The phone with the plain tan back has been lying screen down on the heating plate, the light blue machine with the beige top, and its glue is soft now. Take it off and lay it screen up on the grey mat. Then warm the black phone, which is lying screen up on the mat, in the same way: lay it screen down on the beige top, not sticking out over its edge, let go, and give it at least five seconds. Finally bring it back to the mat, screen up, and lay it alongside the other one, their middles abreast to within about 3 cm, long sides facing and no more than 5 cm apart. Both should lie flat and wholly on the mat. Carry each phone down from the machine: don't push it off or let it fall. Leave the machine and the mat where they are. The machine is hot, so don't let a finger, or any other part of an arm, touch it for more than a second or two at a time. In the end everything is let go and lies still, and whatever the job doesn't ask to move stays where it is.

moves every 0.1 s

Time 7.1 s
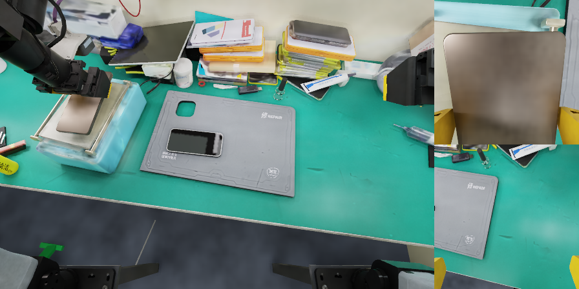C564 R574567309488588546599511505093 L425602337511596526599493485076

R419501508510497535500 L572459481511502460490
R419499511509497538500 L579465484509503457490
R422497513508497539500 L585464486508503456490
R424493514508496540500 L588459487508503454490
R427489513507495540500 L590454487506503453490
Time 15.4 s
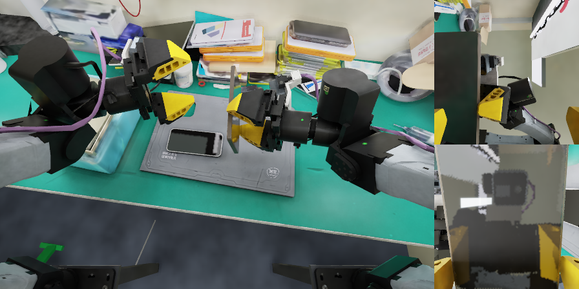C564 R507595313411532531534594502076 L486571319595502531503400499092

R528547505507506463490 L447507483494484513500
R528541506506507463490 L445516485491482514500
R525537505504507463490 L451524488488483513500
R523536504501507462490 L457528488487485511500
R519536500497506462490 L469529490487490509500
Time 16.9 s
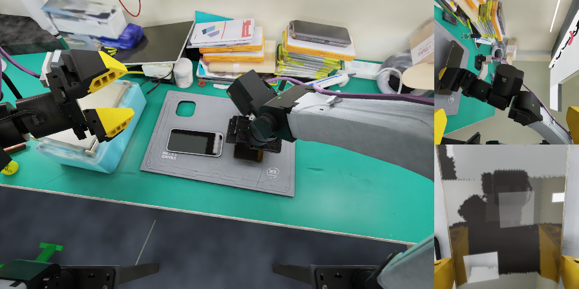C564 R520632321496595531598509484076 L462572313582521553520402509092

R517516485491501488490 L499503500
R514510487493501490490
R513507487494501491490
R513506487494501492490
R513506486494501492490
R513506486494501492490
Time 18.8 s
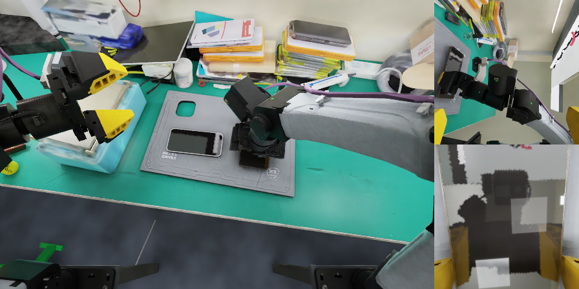C564 R524635317506597524599498483076 L462572313582522553520402509092

R500505501500500501518
R500504500501500501518
R500502501501500501513
R500503500
R500503499
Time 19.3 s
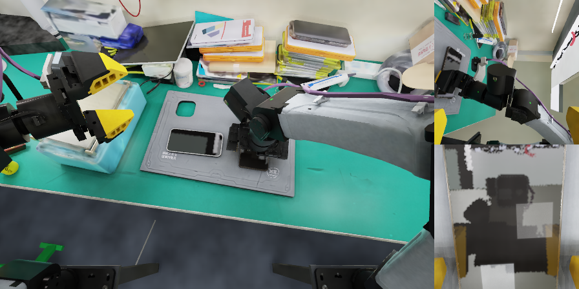C564 R524636318506597524599498483093 L462572313582522553520402509092

R500503499
R498489502503500503500
R496475504506500506500
R496465505508500507500
R495456506510500509500
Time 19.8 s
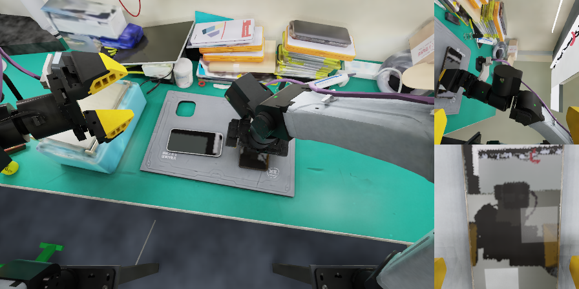C564 R523631319502596530599503483093 L462572313582522553520402509092

R494462504508489506500
R493472501505479502500
R485481500503466499500
R476483499502457498500
R462483501502451499500
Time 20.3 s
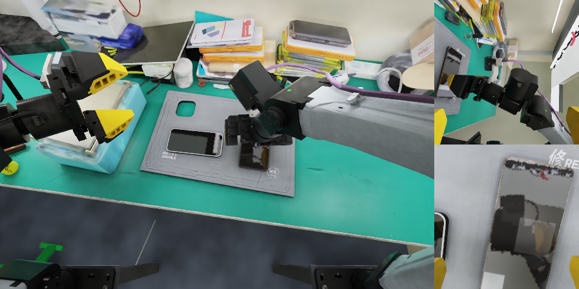C564 R520623321494594534599502510093 L462572313582522553520402509092

R451482503502447500500
R443489501501445498500
R443502496499445496500
R447510492498445494500
R450512490498445494500
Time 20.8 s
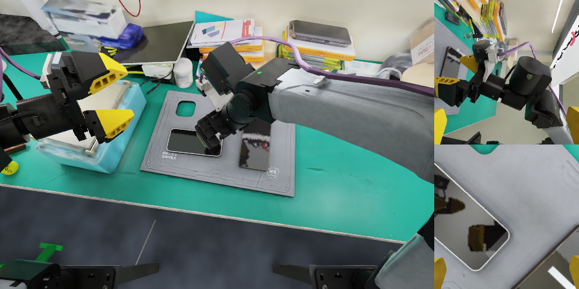C564 R500620325479593531576496565093 L462572313582522553520402509092

R456512491498445495500
R461513490498446496500
R472514488497452497500
R480514487497457497500
R487511485496466498500
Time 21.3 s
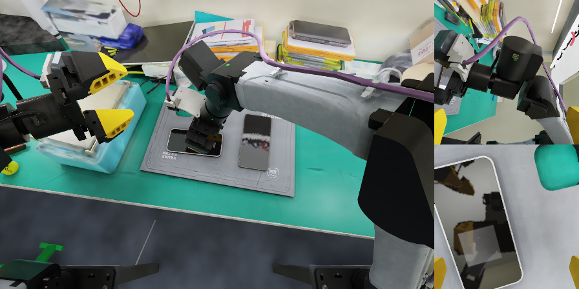C564 R489625326473594519532490594093 L462572313582522553520402509092

R491508486496473500500
R493505487496482501500
R494503489495488502500
R494503490495491502500
R494502491495493503500
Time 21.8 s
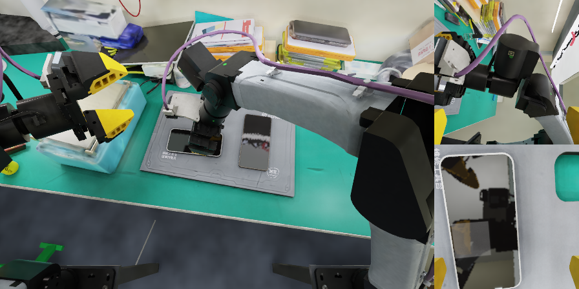C564 R489626325473595516517489598093 L462572313582522553520402509092

R494503491495494503500
R494503491495495503500
R495502492495496502500
R496501494496497502500
R498500496
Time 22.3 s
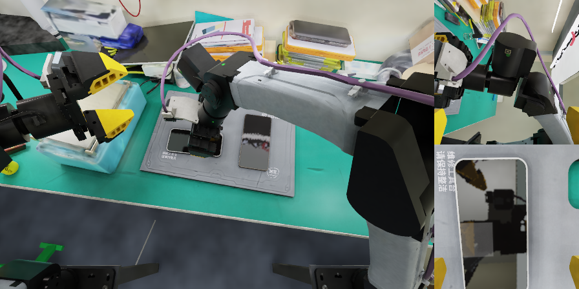C564 R487626323470595511513493599093 L462572313582522553520402509092

R499499498
hold
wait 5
R500507499499500498500
R499514496498500497500
R500520495497500496500
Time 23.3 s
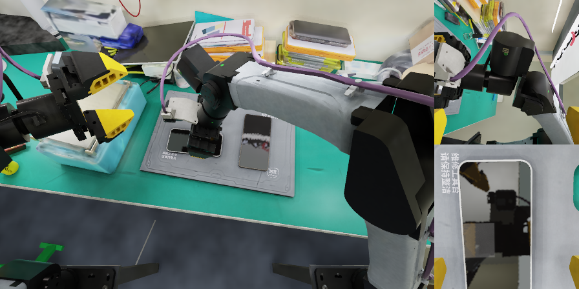C564 R487628323470595509512495599093 L462572313582522553520402509092

R500522494497500496500
R500518494497500496500
R500515495498500497500
R500513496498500497500
R500512496
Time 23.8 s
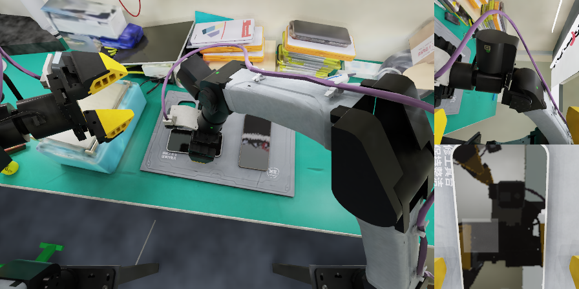C564 R487634322473596505512498599093 L462572313582522553520402509092

R500511496
R500510497499500498500
R501509496
R501508496
R500506497
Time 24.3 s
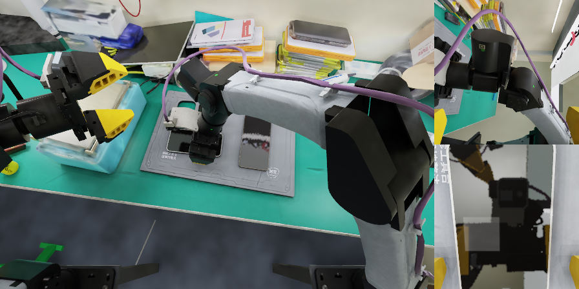C564 R488635321474597504512499599093 L462572313582522553520402509092

R500505497
R500505497
R500505497
R500505497
R500505497
R501504498
R502503500
R503502500
R502502500
R502502500
R502501501
R502501501
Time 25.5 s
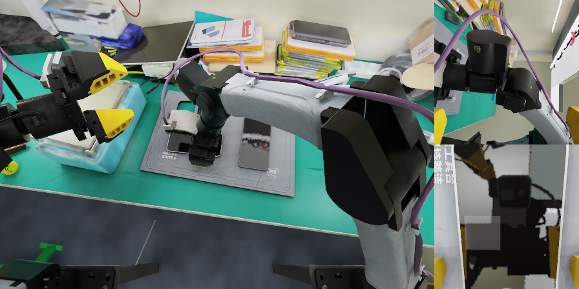C564 R487636320475597503511500599093 L462572313582522553520402509092

hold
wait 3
R500500501500500500464
R500500501500500500464
R500500501500500500481
R500500500500500500487
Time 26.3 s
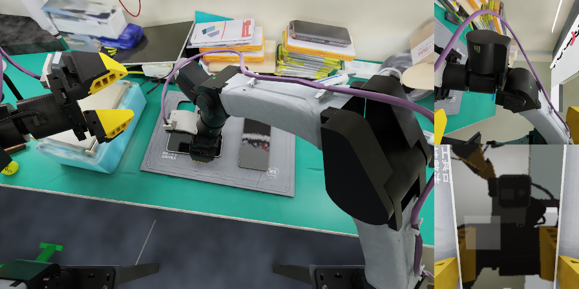C564 R487636320475597504511499599071 L462572313582522553520402509092

R500500500500500500487
R501500500500500500487
R501491500501500501490
R501481499502500503490
R501470498499504512490
R501459498496508521490
R499450495490512530490
R494441500488514537490
R488434503488515542490 L503500500501501499500
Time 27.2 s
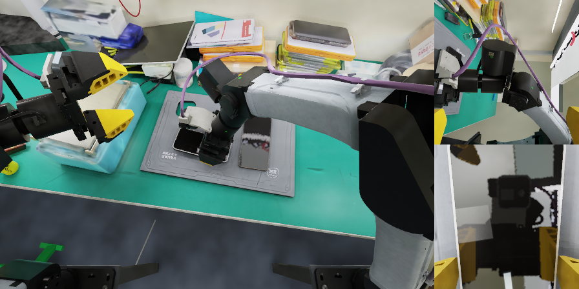C564 R493633317460592496524515596071 L462572313582522553520402509092

R483429503489515545490 L505499501502503499500
R481424501489514546490 L512499503506507499500
R481421500489514547490 L518500503508511499500
R483418501489514547490 L524497504513515498500
R485416501490514547490 L530494503517518498500
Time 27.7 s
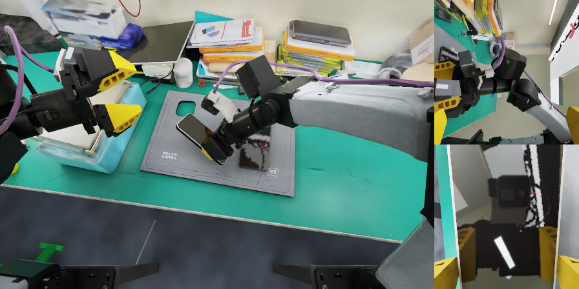C564 R494622314427568494538547580071 L466574316587518547519402502092

R487415502492512545490 L532491503520520498500
R489413502495511543490 L533488503522521498500
R491413502498509540490 L532483503523521497500
R494413501500508538490 L533481503524521497500
R497413501502507537490 L531482501524521497500
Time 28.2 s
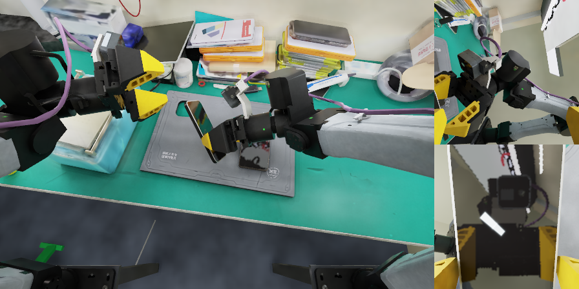C564 R493610312408539504534574559071 L477573319596508527514403479092

R500414500503507536490 L530485501522520497500
R503412498504508536490 L526487500520518497500
R505410496504509536490 L524490499517516498500
R506409494506509534490 L520491497515513498500
R508409495508510532490 L518493497512511498500
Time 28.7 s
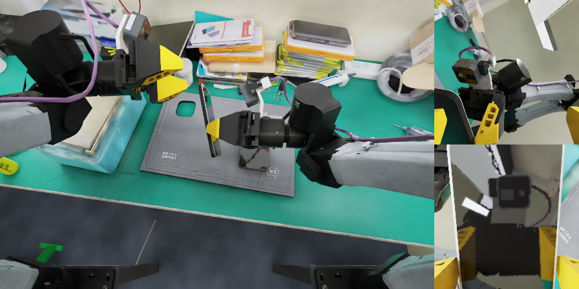C564 R495597310402513515518590541071 L485570321600501509505409459092

R507417497511509528490 L514496497509509499500
R506426497512507523490 L511497498506507499500
R504438497514504518490 L508498498504504500500
R503446495515502514490 L507499498502503500500
R502451494516502512490 L507500498
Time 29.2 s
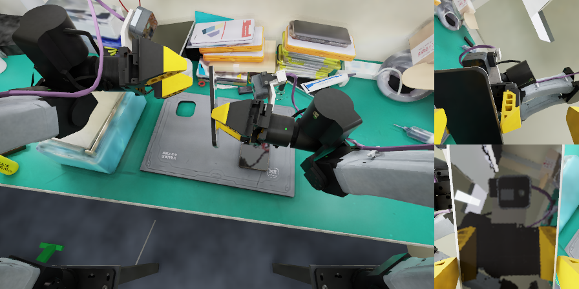C564 R496588311403500523509593536071 L487569321600500503501412453092

R502455494516501510490 L507500498
R502456494516501509490 L507501499
R502457494516501509490 L505501499
R502460494515501509490 L502501501
R501470496512501507490 L501501501
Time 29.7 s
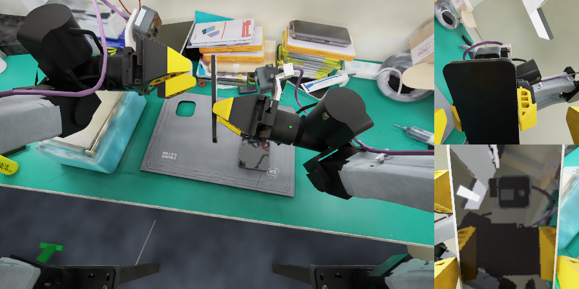C564 R497580310403493523504590544071 L488569321600500501500412452092

R501482498508501504490
R501491500504500502490
R501496501
R500498501
hold
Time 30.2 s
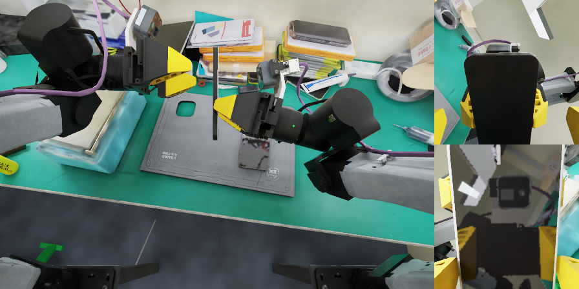C564 R497577309403489523501588548071 L488569321600500501500412452092

hold
hold
hold
hold
hold
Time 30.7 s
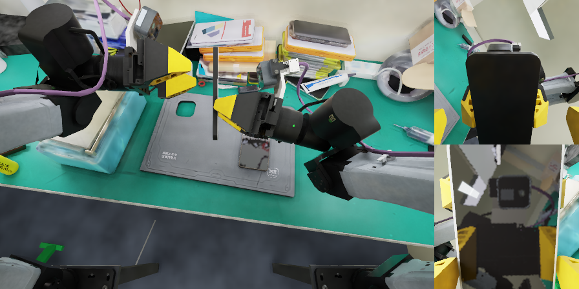C564 R497577309403489523501588548071 L488569321600500501501412453092

L506502498
L513504496501500501500
L517505495
L516505498
L512504502
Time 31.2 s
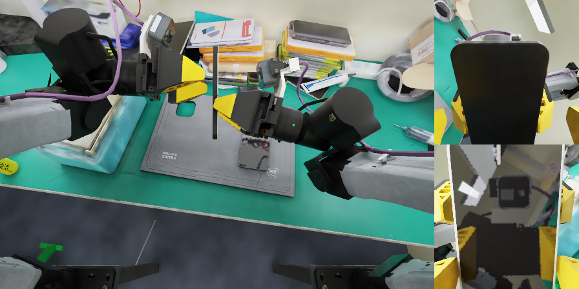C564 R497577309403488523501587549071 L494571317600501497500412452092

L510503503501497500500
L508502503501497500500
L507501503501497500500
R500502500 L506500503501497499500
R500502499 L506499503501497499500
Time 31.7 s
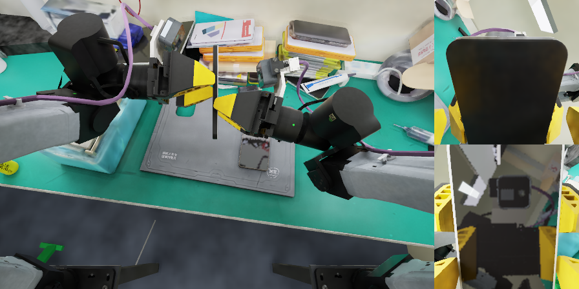C564 R497576309403488523501587549071 L497572317600502497500412453092

L504499504502497499500
L502497504502497499500
L500496504502497499500
L500496504502498499500
L500496504502498499500
L500496503502498499500
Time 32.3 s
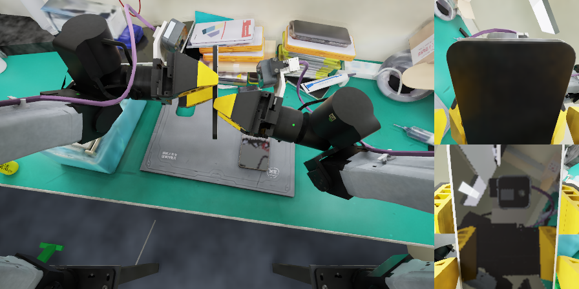C564 R497577309403488522501587549071 L498573317600502498501412453092

L499497503
L499497502
L499497501
L499498501
hold
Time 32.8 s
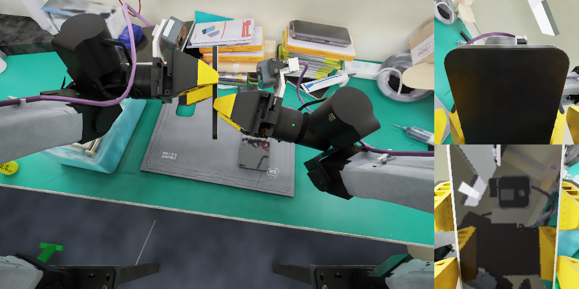C564 R497577309403489523501588548071 L498572318600501500501412452092

hold
hold
hold
hold
L500500499500500500464
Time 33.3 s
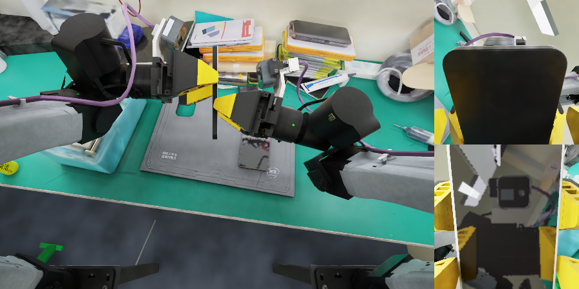C564 R497577309403489523501588548071 L498572318600501500501413451083

L500500499500500500464
L500500500500500500482
L500500500500500500486
L500500499500500500486
L500500499500500500486
R500501500500500500523
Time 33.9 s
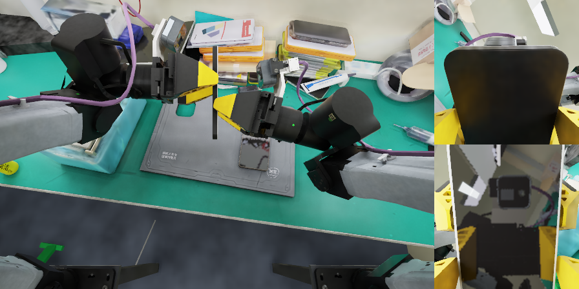C564 R497577309403489522501587548074 L498572318600501500501413452071

R500501500500500500523
R500501500500500500516
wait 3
R502501500 L500500500501500501490
R504501500 L500500500502500502490
R513501500 L499501500505499505490
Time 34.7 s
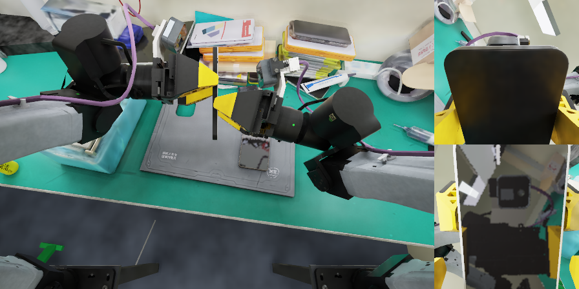C564 R497576309403488522501587549093 L498573318600502500502412452071

R522502500 L498499500508498508490
R530502499 L494495501513497511490
R533500496 L490489501518496513490
R528498494 L481488501522495517490
R522498493 L473492502523493520490
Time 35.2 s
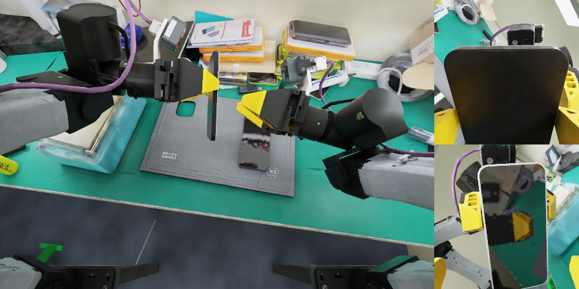C564 R508577311404488525503586551093 L496575320598518507519421441071

R512499492498497501500 L457499507521490525490
R506500493497498501500 L445505510519487529490
R502500494497498500500 L434508512514486531490
R502500496497499500500 L428510511510486532490
R502500497496499500500 L425512510503486533490
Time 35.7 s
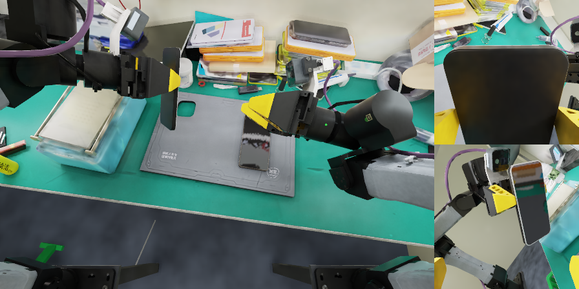C564 R510576310403488522501586552093 L477579327584546529553443437071

R502502498496500500500 L425513508498487533490
R502503498496500500500 L428515506493488532490
R502504499496500500500 L431520505488489532490
R501503501 L436529505482490531490
L439534503478491531490
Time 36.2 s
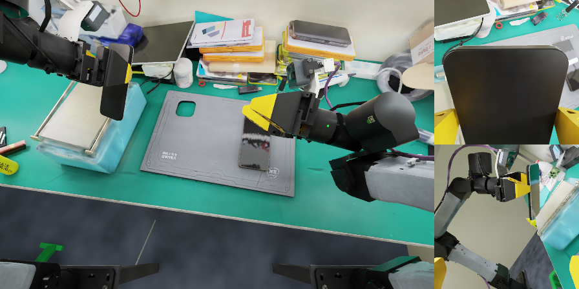C564 R510576309403488522500587549093 L447585335548578539584471455071

L443535500476492530490
L445533497476492530490
L449534495474493529490
L452535493473494529490
L460535490475496523490
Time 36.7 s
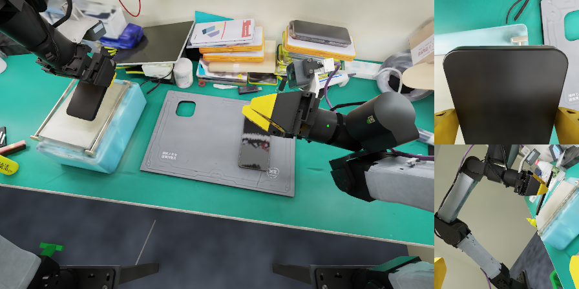C564 R510576309403488522500587549093 L429597341512597520595494469071

L466535486477497518490
L475529484481499511490
L482523485484500506490
L488516487488500503490
L492511487490500501490
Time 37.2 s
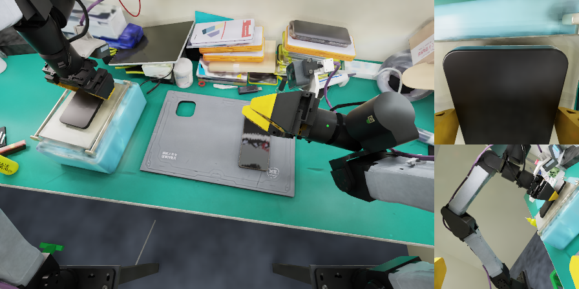C564 R510577309403488522500587549093 L423608341501600506596501471071

L495506488492501501490
L495504488492501500490
L496504488492501500490
L496504488492500500490
L496503487492500500490
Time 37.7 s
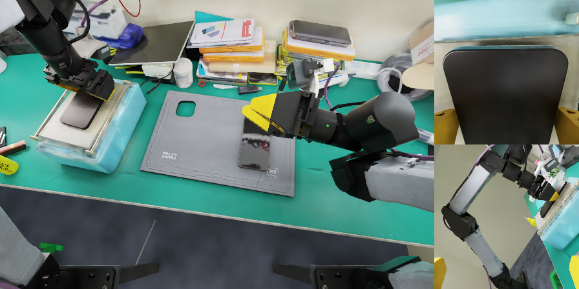C564 R510577309403488522500587549093 L423609341501600505596501470071

L496502487493500500490
L496502488493500500490
L498501490494500500490
L499501493496500500490
L500501495
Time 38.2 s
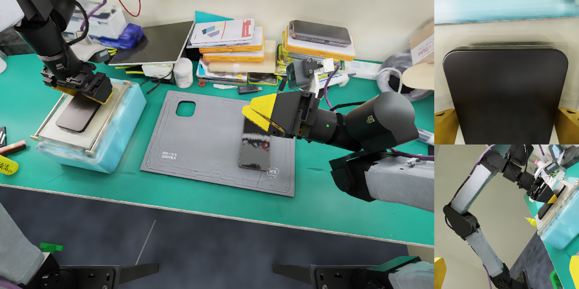C564 R510577309403488522500587549093 L422609338501600499596499471071

L500500497
hold
L500502499
L500505499
L501505500500500500523
L500504499500500500523
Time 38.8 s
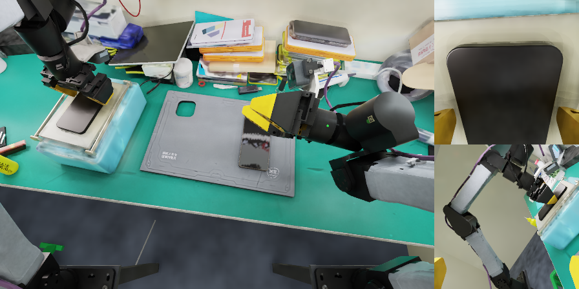C564 R510577309403488522500587549093 L422609338501600499596499471084

L500505499500500500516
L500505499
L500504499
L500505500
L500490500505500500500
L501475501509500500500
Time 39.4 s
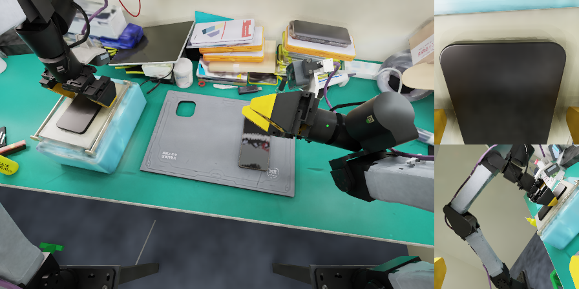C564 R510577309403488522500587548093 L422610337501600497596499471092

L500466502512500500500
L500460502514500500500
L500467502512500500500
L500479502508500500500
L500489503505500500500
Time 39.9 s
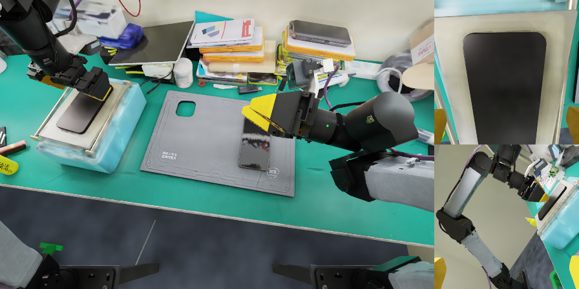C564 R510577309403488522500587548093 L422602337501600506596501471092

L500492503504500500500
L500492503504500500500
L500492503504500500500
L500492503504500500500
L500492502503500500500
L500493501
L500496501
L500498501
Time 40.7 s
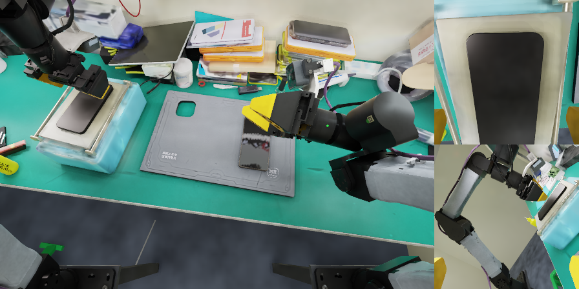C564 R510577309403488522500587549093 L422600337501600508596502471092

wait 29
L500507501498500500500
L499514501496500500500
L499519501494500500500
L499524501493500500500
L499527501492500500500
L499528501492500500500
L499526500492500500500
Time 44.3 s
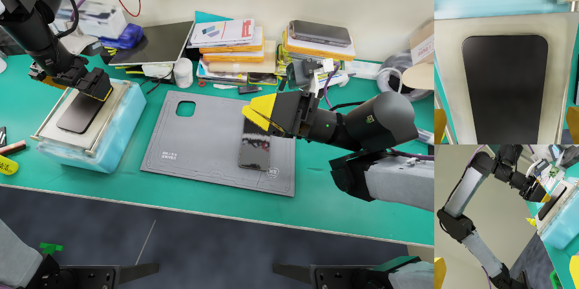C564 R510577309403488522500587549093 L422603337501600505595501470092

L499524500492499500500
L499523499493499500500
L499522499493499500500
L499519499494499500500
L499518499494499500500
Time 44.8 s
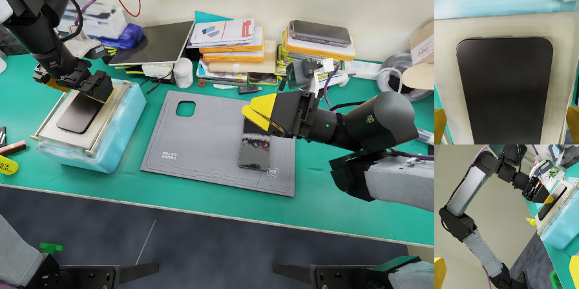C564 R510577309403488522500587549093 L422605337501600503595500470092

L499517499494499500500
L499516499495499500500
L499516499495499500500
L499515500495499500500
L499514499495499500500
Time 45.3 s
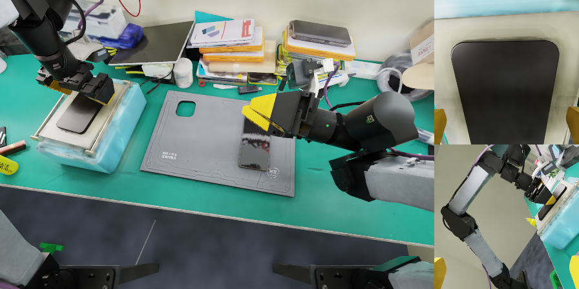C564 R510577309403488522500587549093 L422609337501600500596499470092

L499508499
hold
L500498500
L500497500
L500498500
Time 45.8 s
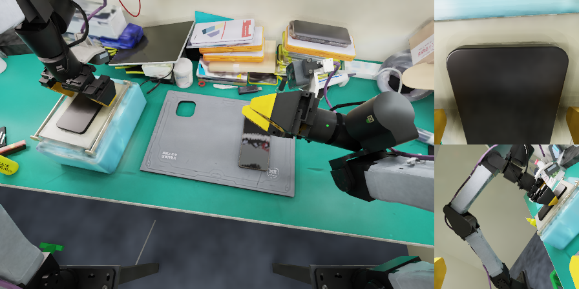C564 R510577309403488522500587549093 L421610338501600499596499471092

hold
L500500498
L500500498
L500500498
L500500498
L500500498
L500500498500500500464
L500500498500500500464
